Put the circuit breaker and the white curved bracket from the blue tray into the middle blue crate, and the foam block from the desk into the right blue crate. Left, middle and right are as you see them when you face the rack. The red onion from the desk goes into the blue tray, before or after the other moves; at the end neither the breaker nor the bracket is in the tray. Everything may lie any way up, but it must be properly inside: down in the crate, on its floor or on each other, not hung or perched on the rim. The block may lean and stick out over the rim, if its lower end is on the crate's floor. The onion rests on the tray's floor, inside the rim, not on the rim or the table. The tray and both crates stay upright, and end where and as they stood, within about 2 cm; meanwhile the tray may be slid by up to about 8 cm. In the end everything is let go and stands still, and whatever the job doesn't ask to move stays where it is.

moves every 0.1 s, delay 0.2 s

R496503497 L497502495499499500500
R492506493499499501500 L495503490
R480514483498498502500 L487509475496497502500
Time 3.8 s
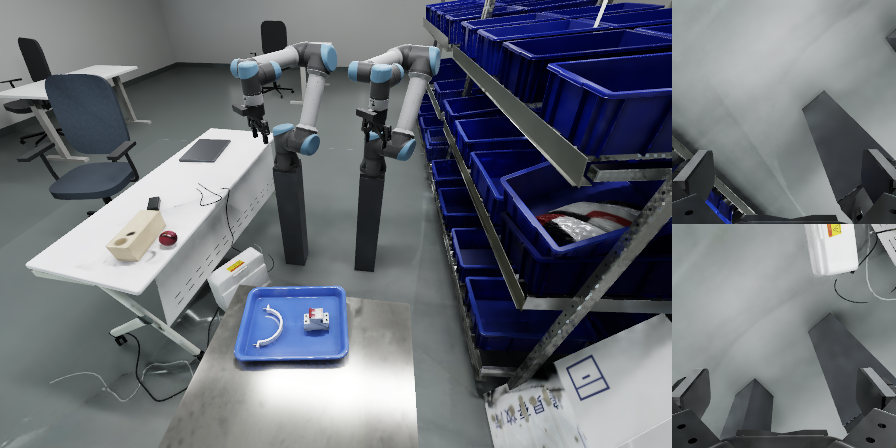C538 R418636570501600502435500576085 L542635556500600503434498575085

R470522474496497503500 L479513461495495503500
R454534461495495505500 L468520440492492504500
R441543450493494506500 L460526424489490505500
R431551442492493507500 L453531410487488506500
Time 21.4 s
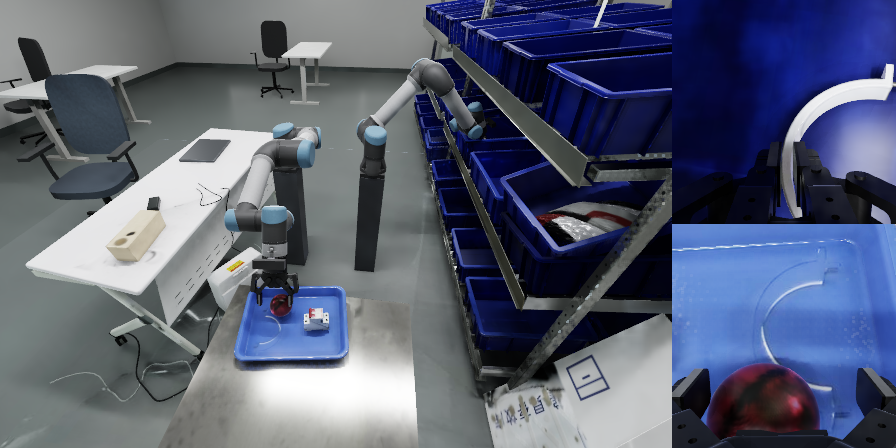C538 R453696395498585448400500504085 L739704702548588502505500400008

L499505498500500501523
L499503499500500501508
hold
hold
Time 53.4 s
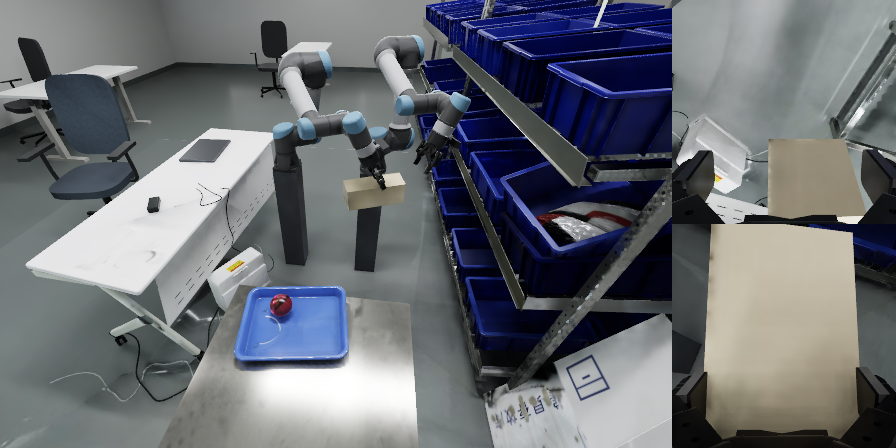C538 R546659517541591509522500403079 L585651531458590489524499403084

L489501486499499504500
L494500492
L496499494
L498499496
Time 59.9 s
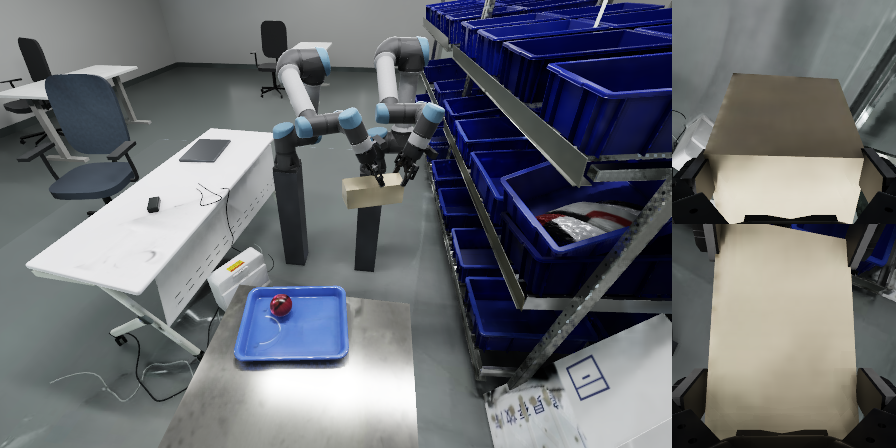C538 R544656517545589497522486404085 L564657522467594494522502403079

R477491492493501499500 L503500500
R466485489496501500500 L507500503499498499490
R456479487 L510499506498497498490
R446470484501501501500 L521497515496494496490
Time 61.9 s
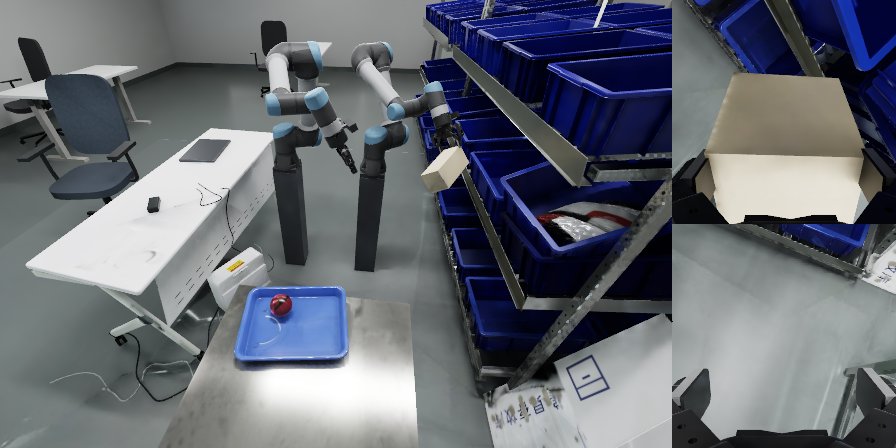C538 R517638510544590497521486403085 L639647574537573443559434453079

L616504552490480466490
L612507546492482466490
L608509540494484466490
L597509533496486468490
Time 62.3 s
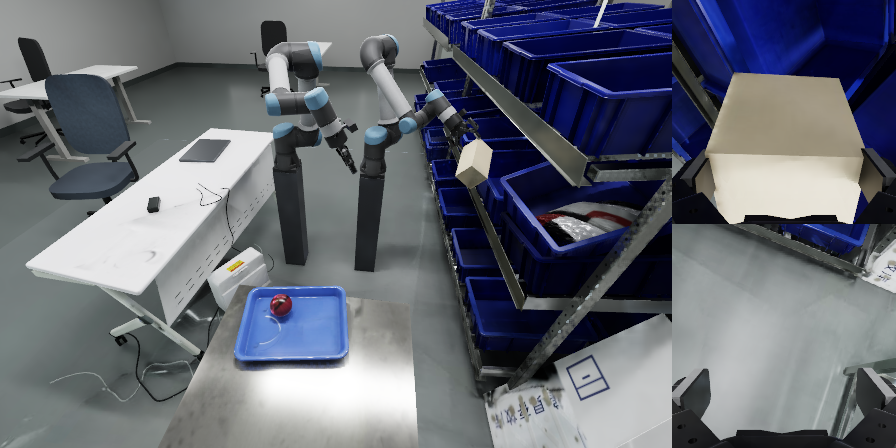C538 R517638510544590496521486403085 L667647586565553446545416470079

L587510527497488471490
L573510520499490475490
L561509515499492479490
L546508511500494484490
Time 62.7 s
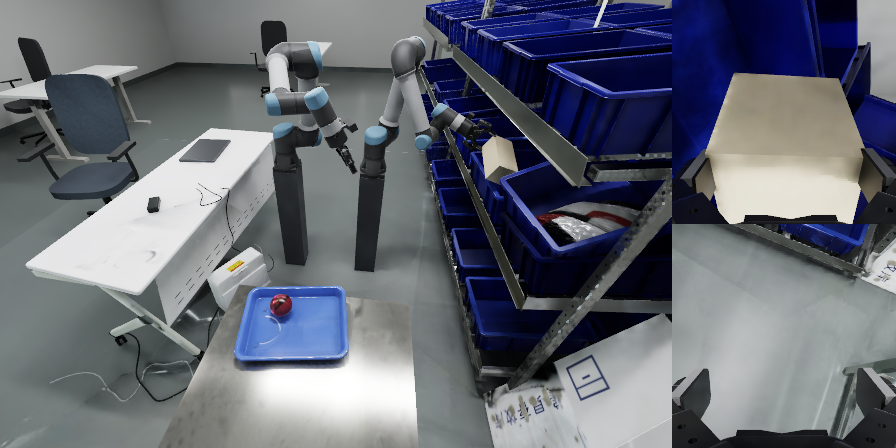C538 R517638510544590496521486403085 L690648594582532453524406477079

L534506507500496488490
L521504504500498493490
L513503502500499496490
L507502501
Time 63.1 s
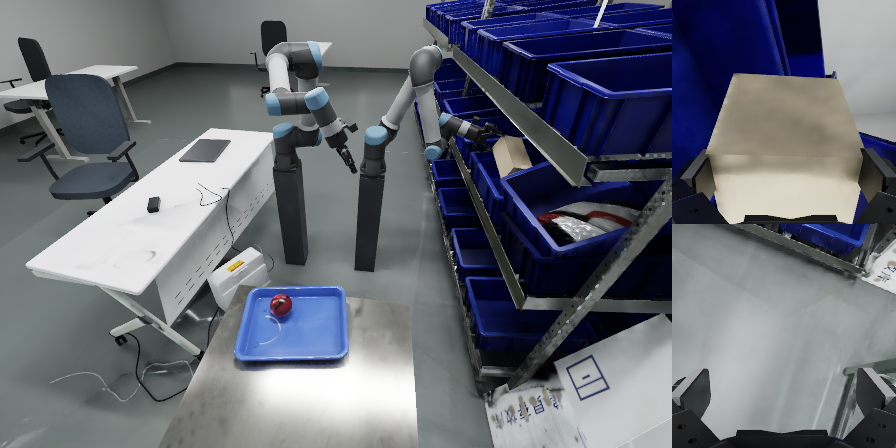C538 R517638510544590496521486403085 L701650596588521457513403478079

L504502500
L502501499
L501501499
hold
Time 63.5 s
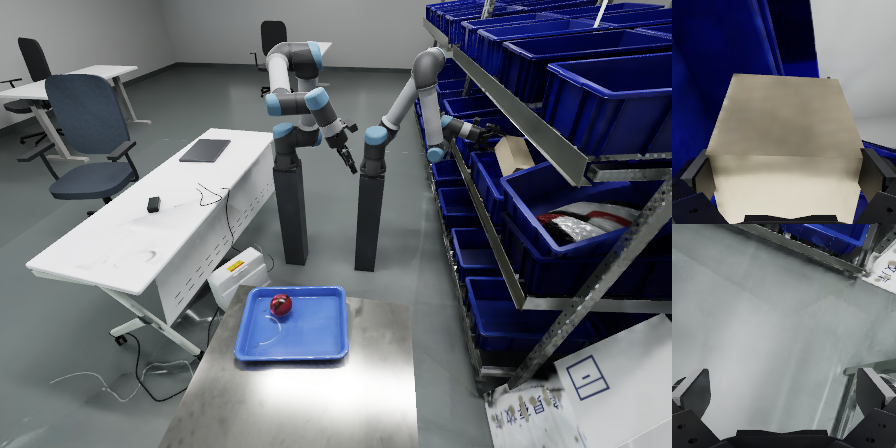C538 R517639510544590497521486403085 L702650597588520457511403478079

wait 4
L499500500503500499490
L498500500506500498490
L496500501514500494490
L494500502521499492490
L491500503531499488490
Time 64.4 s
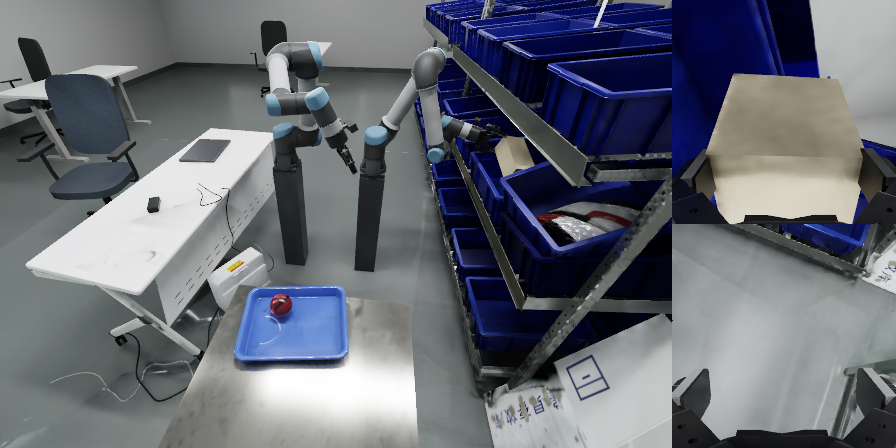C538 R517639510544590497521486403085 L702651597588520458510404475079

L489499504537499485490
L487499504542499484490
L486498504545499483490
L485498505547499482490
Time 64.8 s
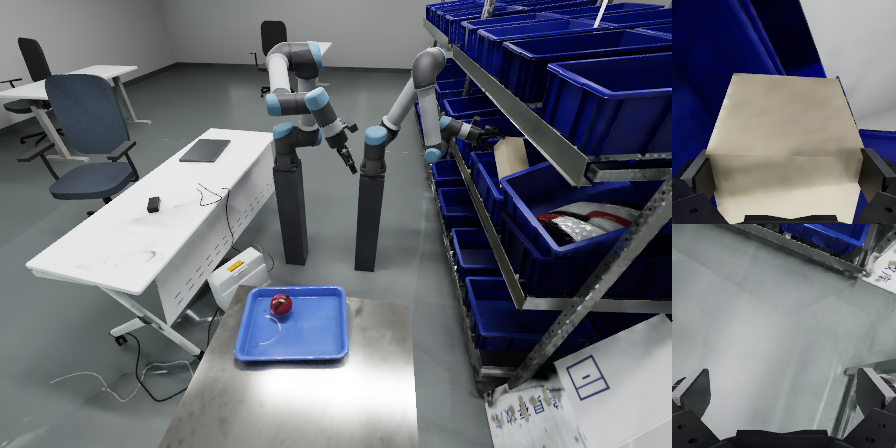C538 R517639510544590497521486403085 L701651598591521464501413452079

L485498505547499482490
L485498505547499482490
L484499505547499482490
L479505505545498484490
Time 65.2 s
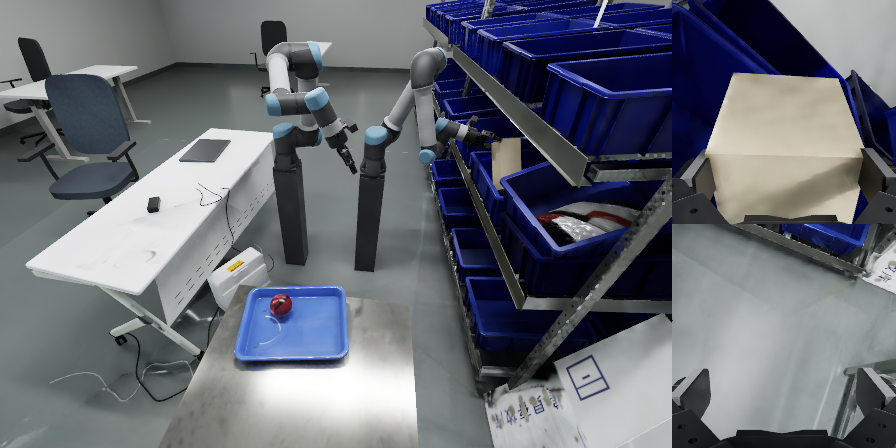C538 R517639510544590497521486403085 L698651599594519473490438422079

L475511504543497485490
L473517504536496488490
L472520503531496491490
L477523502522497494490
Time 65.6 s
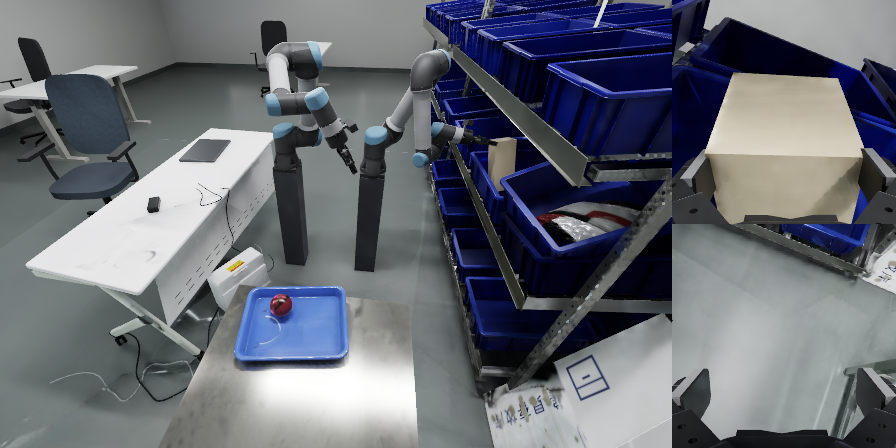C538 R517639510544590497521486403085 L692653600597514482486476404079

L482525501516497496490
L487524501510498498490
L492522500506499499490
L495517500503500500514
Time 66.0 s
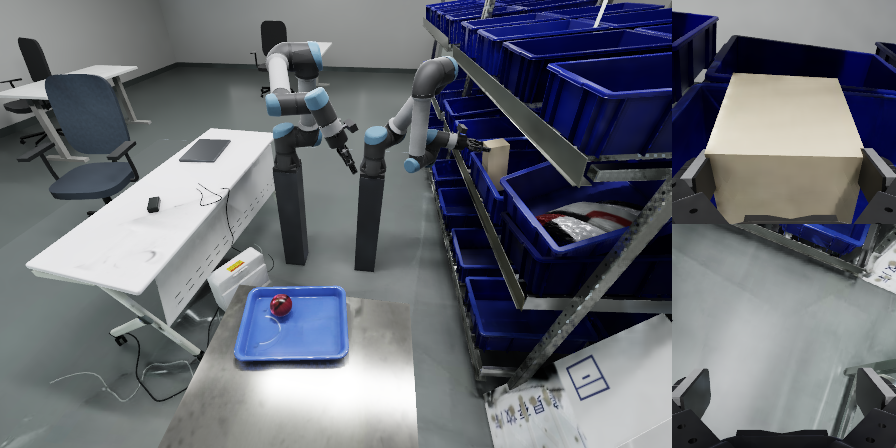C538 R517639510544590497521486403085 L688658600598513486487491401079

L497512500502500500506
L498508500501500500506
L499506499501500500506
L499504499500500500506
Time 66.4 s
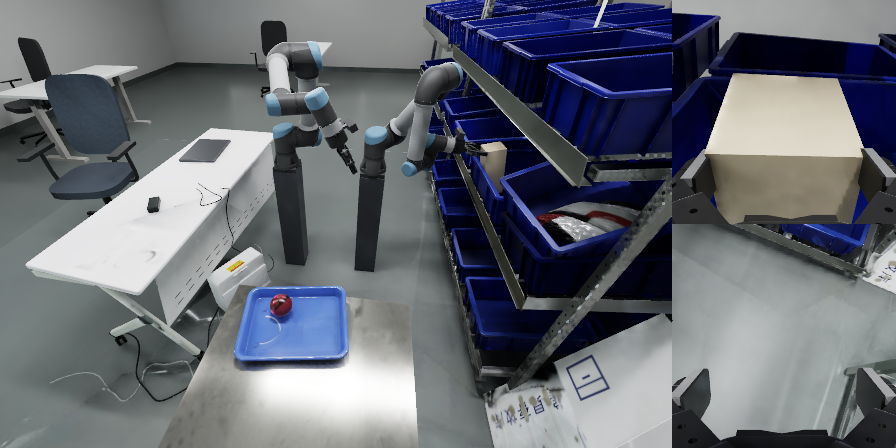C538 R517639510544590497521486403085 L687661600598513487488493401079

L499503499
L499502499
hold
hold
